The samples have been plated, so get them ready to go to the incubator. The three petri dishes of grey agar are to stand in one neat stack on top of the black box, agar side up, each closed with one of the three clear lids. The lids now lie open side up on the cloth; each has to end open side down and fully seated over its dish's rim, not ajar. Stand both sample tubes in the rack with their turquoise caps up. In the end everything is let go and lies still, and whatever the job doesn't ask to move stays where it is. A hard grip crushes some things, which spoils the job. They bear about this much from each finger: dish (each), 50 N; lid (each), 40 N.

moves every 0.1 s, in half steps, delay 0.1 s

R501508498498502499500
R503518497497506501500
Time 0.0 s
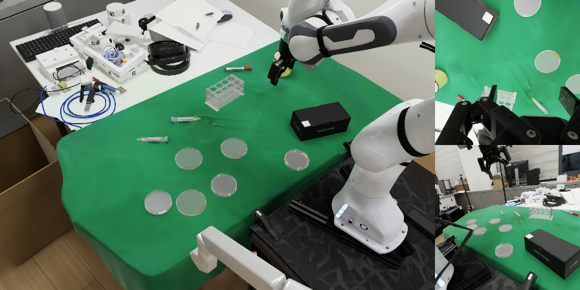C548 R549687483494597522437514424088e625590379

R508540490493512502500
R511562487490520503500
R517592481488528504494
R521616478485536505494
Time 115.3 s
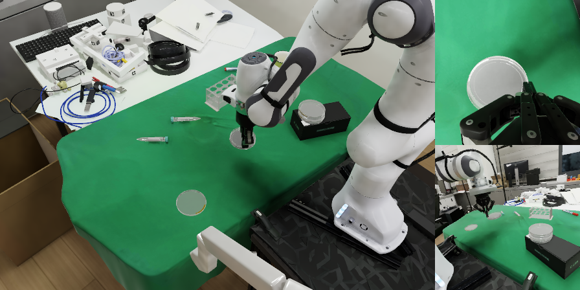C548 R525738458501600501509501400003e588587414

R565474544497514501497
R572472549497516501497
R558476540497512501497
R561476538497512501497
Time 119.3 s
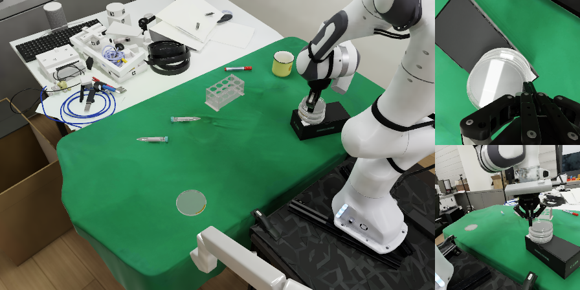C548 R586737500500600500454500411003e602587423

R499498497
R499496497
R499496497
R499496497
R499496497
R499496497
R499496497
R499496497
R499498497
R499502496
R499502496500502500521
R499502496500502500521
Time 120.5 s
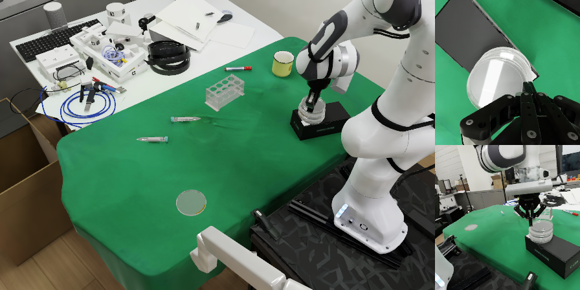C548 R585737501500600500454500411004e602587423

R499502496500502500519
R499502496500502500509
R499502496
R499502496
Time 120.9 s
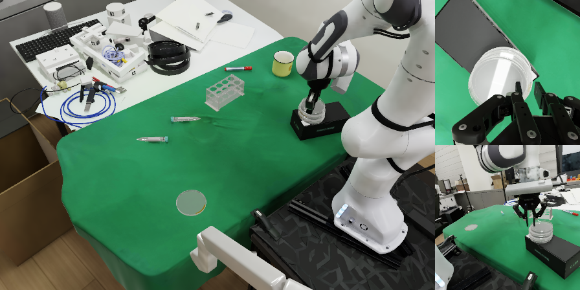C548 R586737501500600500454500411024e602587423

R499502496
hold
hold
hold
hold
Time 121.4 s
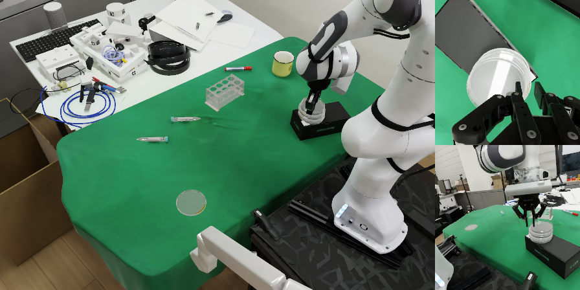C548 R586737500500600500453500411024e602587423

R500494500
R500488500
R500474500
R501460498
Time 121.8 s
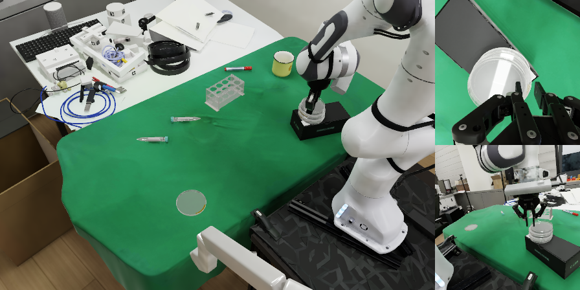C548 R585736500500600500453500412024e602587422

R496452492
R493448485
R476462471496494499500
R459478454496490499500
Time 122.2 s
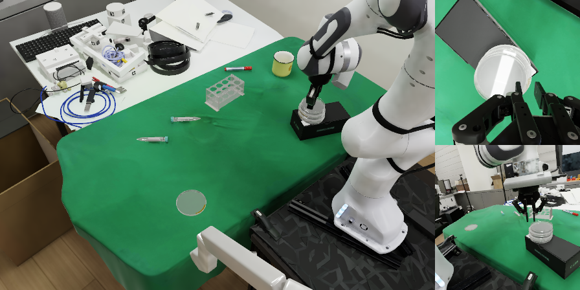C548 R585731501500600502453502412024e602586417

R442496437494482500500
R432506427494476500500
R416512413496468501500
R402516404496462501500
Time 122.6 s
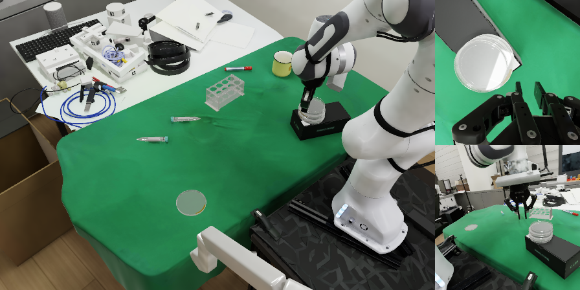C548 R577730493501600501462502407024e601585411

R390520396497456503500
R387524394499452504500
R387526394499450504500
R388528397499450504500
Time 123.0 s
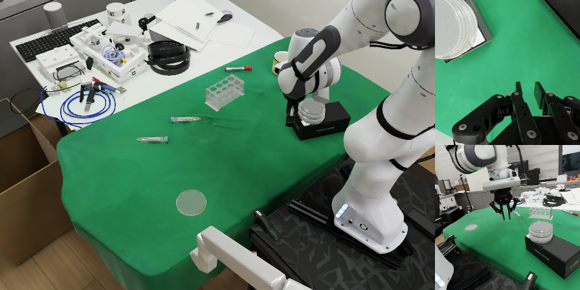C548 R559734476502600501486501401024e599585407

R389530400499450504500
R386534401497448503500
R385540400497448503500
R381544399495450502500
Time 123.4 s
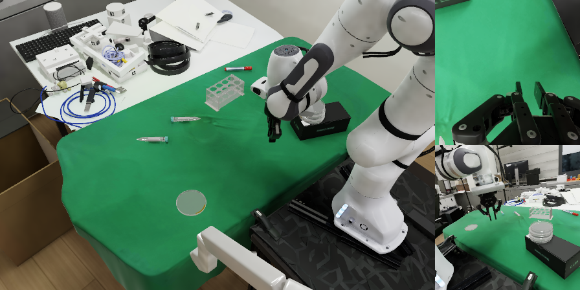C548 R544737462502600502508502400024e596585406

R378548400493450502500
R375548403493450502500
R371550404493452502500
R369554403494452500500
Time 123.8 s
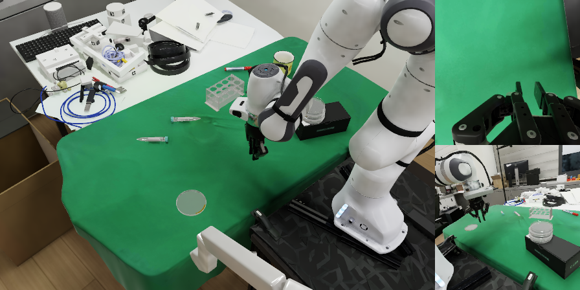C548 R527742445500600503537503407024e588587410

R368556400492454499500
R366560400492454499500
R367564402492454499500
R369566407494454498500
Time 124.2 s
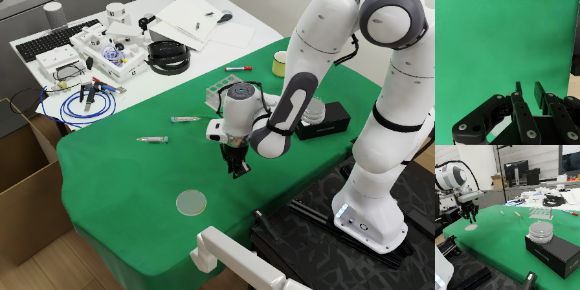C548 R511747430499600503557502418024e579590416

R389566425494462498500
R405564439495468496500
R427558460498474495500
R440552472499478496500
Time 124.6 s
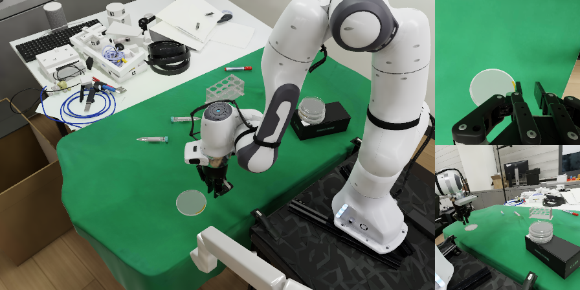C548 R495753415498600500574502433024e566597420

R454544486500484494500
R463538491500488494500
R476530502502492494500
R484524509502496494500
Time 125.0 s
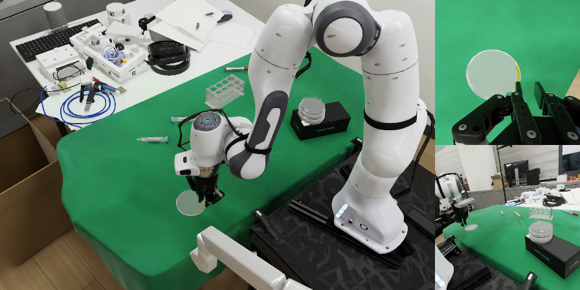C548 R490757411497600499578501438024e561601421

R492520512502498494500
R495516513502498494500
R495516513502498494500
R495516513502498494500
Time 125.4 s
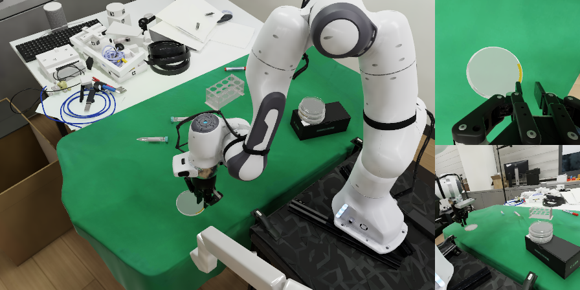C548 R489758412498600499578501438024e559602422

R496514511502498494500
R495512507
R497506501
hold
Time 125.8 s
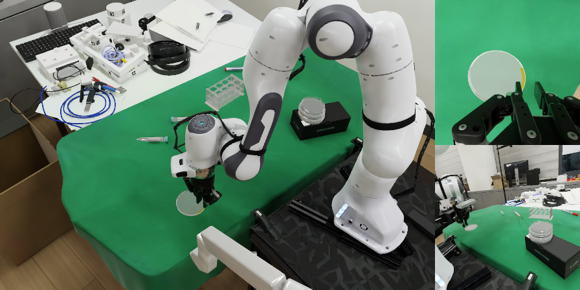C548 R489759413500600500579500438024e558604422

hold
hold
R502496501
R501496503
R501496503
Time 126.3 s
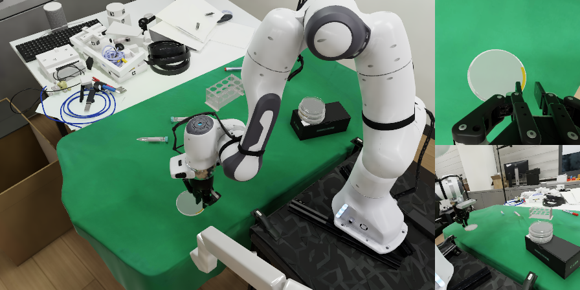C548 R489760413500600500579500439024e557604423

R501496503
R501496503
R502496501
R502496501
R502500501
R502502501
R504510501
R503518499
R503526497
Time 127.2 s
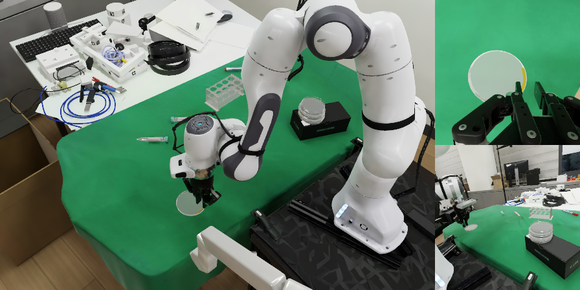C548 R489760414501600500579500439024e557604422

R502534494
R499540491
R495544490
R489540488497504503500
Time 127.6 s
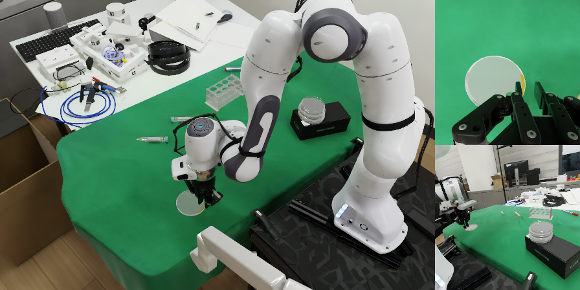C548 R490763414502600501580499440024e556605422

R488536487496504505500
R488528487496506505500
R488522487498506506500
R488516487498506506500
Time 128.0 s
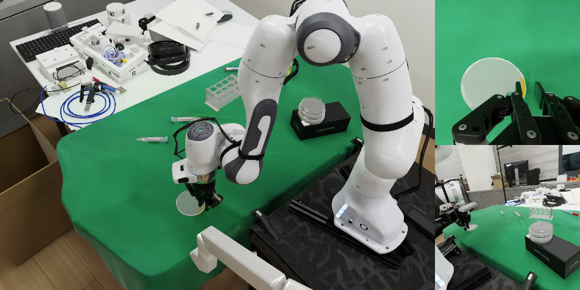C548 R491766414502600501580499441024e553607423

R488514487498506506500
R489512488496506505500
R489512490497506503500
R493512491
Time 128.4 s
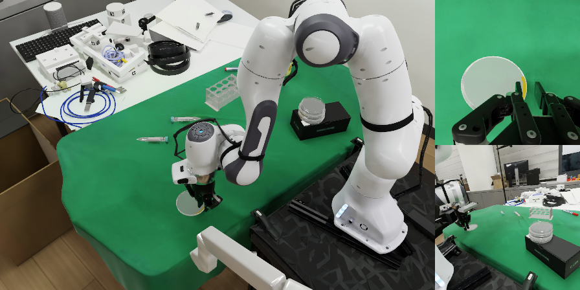C548 R490766414501600501580500440024e553608422

R494510494
R497506497
hold
hold
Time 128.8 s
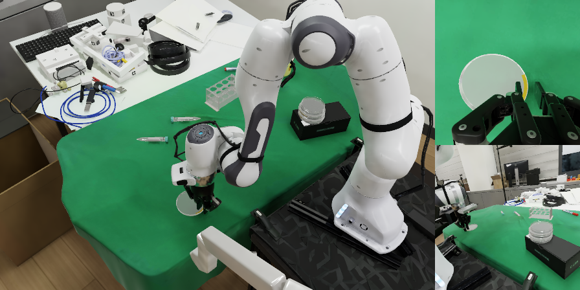C548 R489768413501600500579499438024e552609423

hold
hold
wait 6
R502496501500498500476
R502496501500498500476
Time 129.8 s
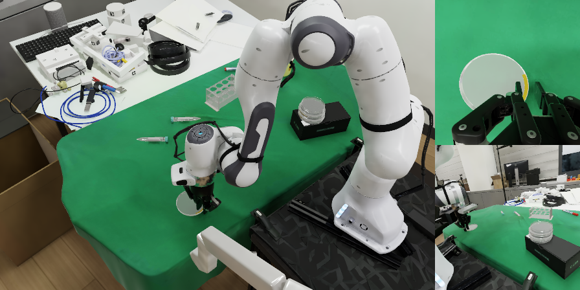C548 R489768413501600500579499438021e551609423

R502496501500498500479
R502496501500500500490
hold
hold
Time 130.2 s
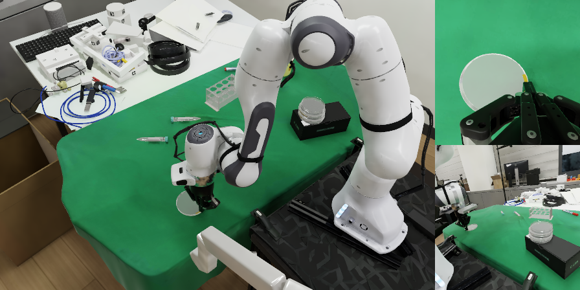C548 R489768413500600500579500438003e552609423

hold
R504498499
R504500499
R504500499
R504500499
R507488505
R512476508500502500498
R524462523500514500498
R536452536500524500498
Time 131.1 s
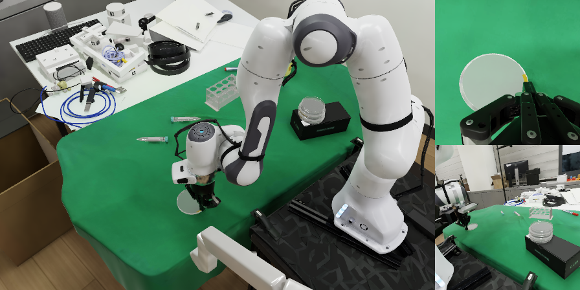C548 R490766414500600500578500438003e553608424

R550446550500536500498
R559442555501546498498
R563442556501550498498
R565444557501552498498
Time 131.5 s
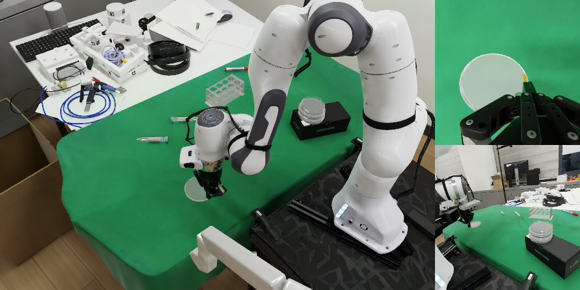C548 R497759423500600500565500424003e562601424

R551456541501542498498
R553458542501542498498
R555458543498544499498
R545464535498538499498
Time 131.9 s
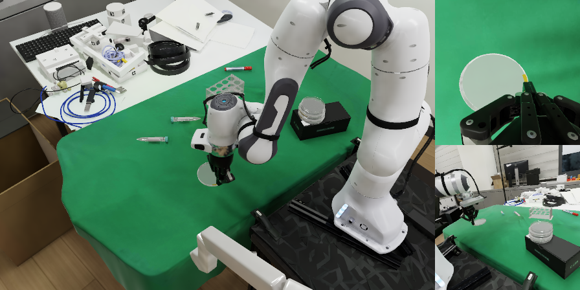C548 R505753431500600500549500413003e570596422

R549462543500540500498
R551460548501544498498
R542466538499538497498
R544464543500540500498
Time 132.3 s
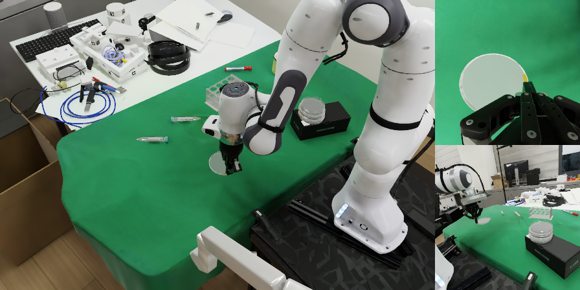C548 R513749439500600500531500405003e577592420

R547462546500542500498
R542468538498536499498
R544466543498540499498
R547464548498542499498
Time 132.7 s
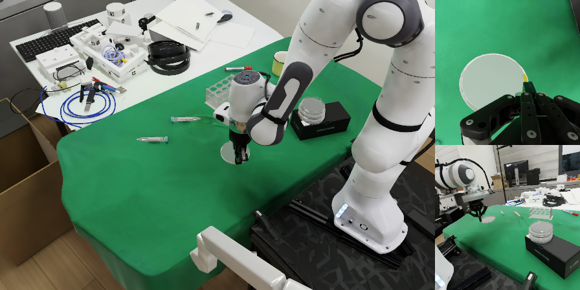C548 R519745445500600500515500401003e583589417

R539468541500536500498
R542466549500538500498
R545466552500542500498
R538470543497538501498
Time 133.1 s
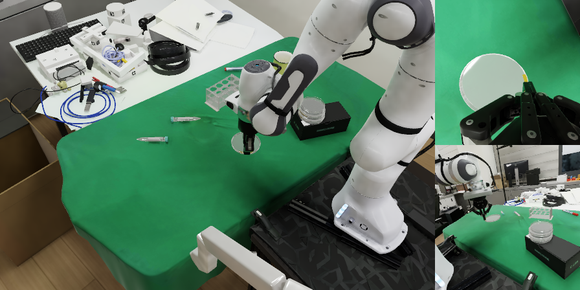C548 R527741454501600501495501400003e588587413

R540470548497540501498
R543468551497544501498
R536472542497538501498
R540472548499540502498
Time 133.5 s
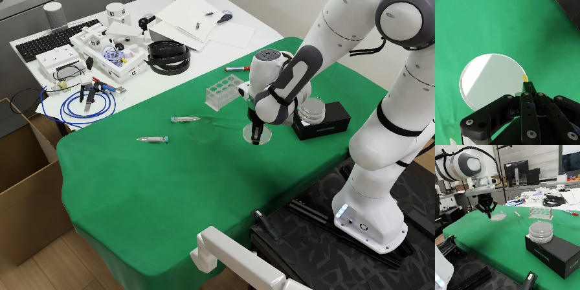C548 R534738461501600501478501402003e592586411

R543470551499544502498
R536474542497538501498
R538474547497540501498
R541474553497544501498
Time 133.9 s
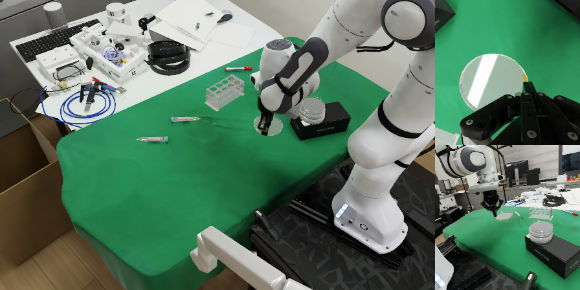C548 R542734469501600501461501408003e595585409

R533476545497538501498
R537476551497540501498
R539474558497544501498
R530478553497538501498
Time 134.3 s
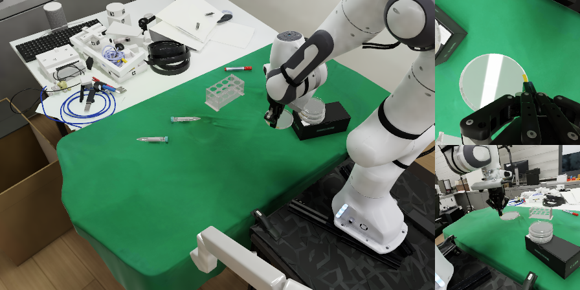C548 R549732476501600501444501417003e598585408

R534478561497540501498
R538478566497542501498
R531482557497536501498
R537484564498538499498
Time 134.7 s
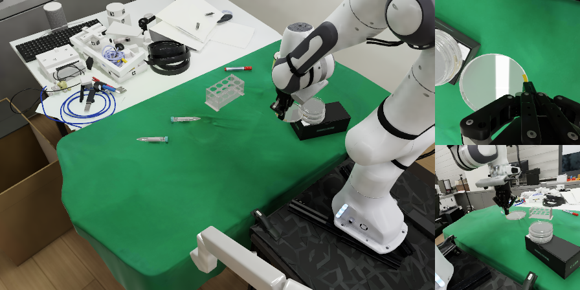C548 R557729483500600501429501429003e600585408

R542486568498542499498
R534490561498536499498
R538498566496538499498
R537506568496540499498
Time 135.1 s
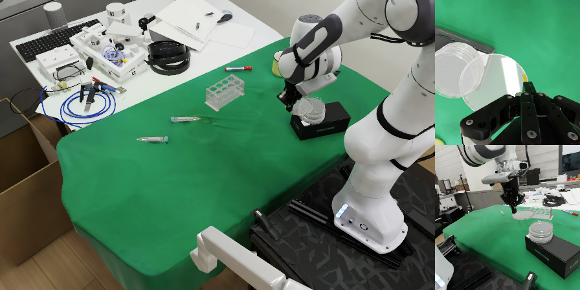C548 R564727491499600502417500444003e601585410

R532510564496536499498
R527520561496532499498
R521524554496528499498
R517526548496524499498
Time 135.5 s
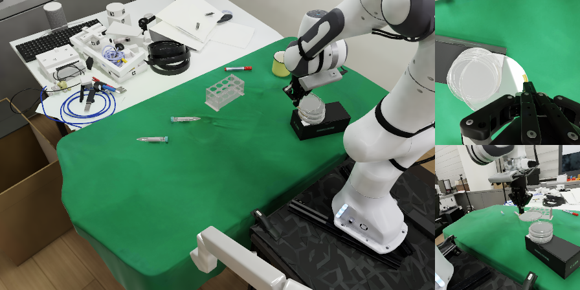C548 R571727498499600501408500460003e601585414

R511526546496520499498
R508524543498518499498
R503520539499514497498
R499520534501510498498
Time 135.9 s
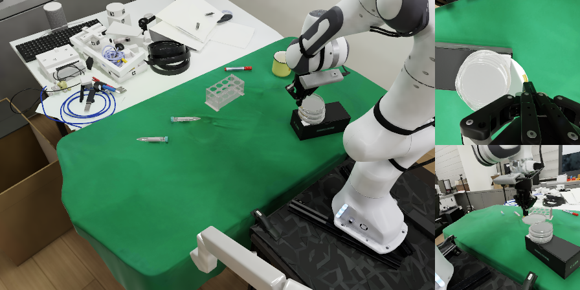C548 R574730501500600500406499467003e601586418

R496524530501506498498
R494526528
R494528528
R494524528
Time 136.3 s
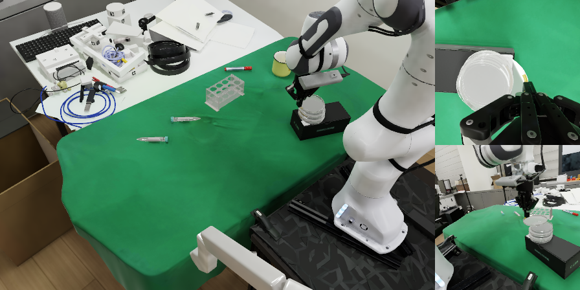C548 R574732501500600499405500469003e600587420

R494518528
R494514528
R495510526
R495508526
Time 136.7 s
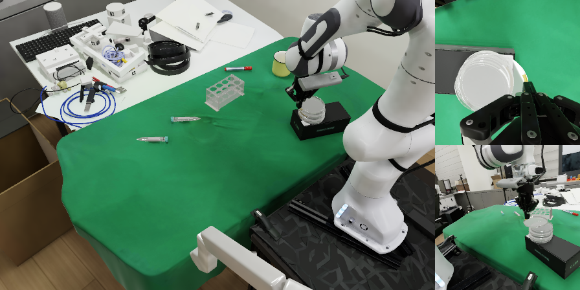C548 R574733502500600499405500469003e600587422

R495508521
R495508515
R495506507
R496502501
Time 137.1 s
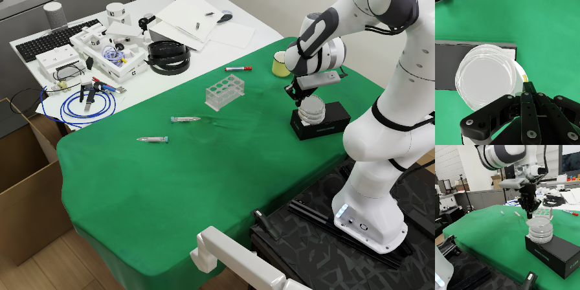C548 R574734505501600500405500470003e599588425

R497500497
R497496497
R499496497
R501496496
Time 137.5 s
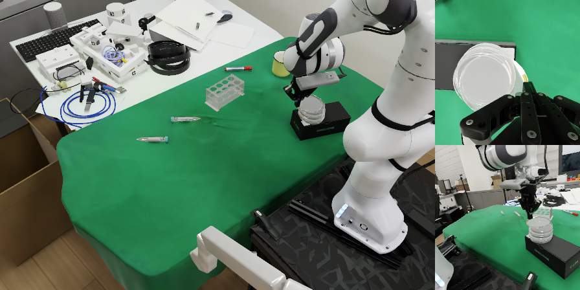C548 R574735505501600499405500470003e599588426

R501496496
R501496496
R501496496
R501496496
R501496496
R501498496
R501500496
R502502494500502500522
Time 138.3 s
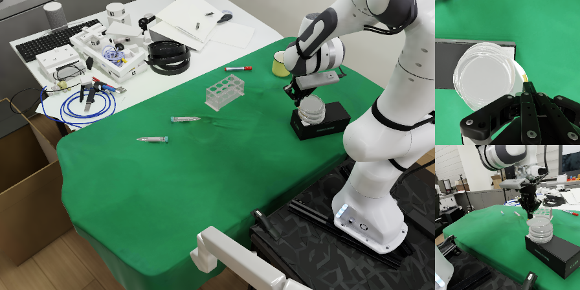C548 R573734505500600500405500470003e599588425

R502502494500502500522
R501502496500502500519
R501502498500500500509
hold
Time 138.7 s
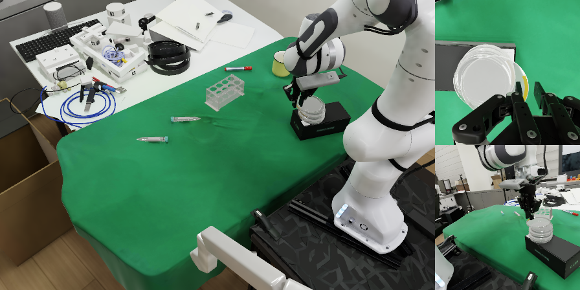C548 R574734505501600499404500471024e599588425

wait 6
R499494502
R499488502
R499472502
R500458500
R497456497503500484500
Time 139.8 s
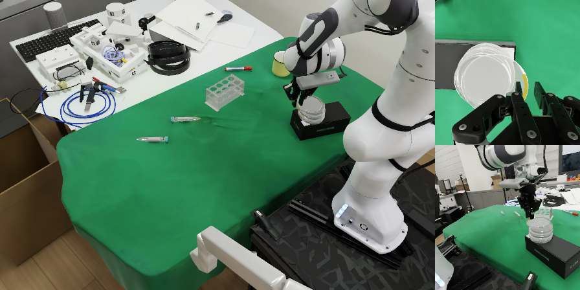C548 R574733505500600501404500471024e599588424

R493462491506500470500
R487472489510502459500
R481480489510502453500
R481486493512504449500
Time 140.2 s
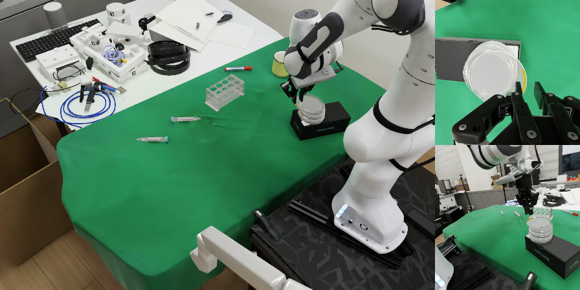C548 R573729504514599506406515470024e599587420

R483490500512504447500
R483496507514504448507
R482504509514504448507
R480510510512504447508
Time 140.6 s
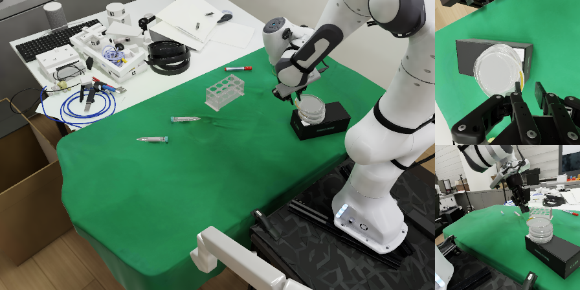C548 R570726502541590515414544473031e594588421

R479512512513506445500
R478516514513506445507
R478518514513504445500
R478522514514504443507
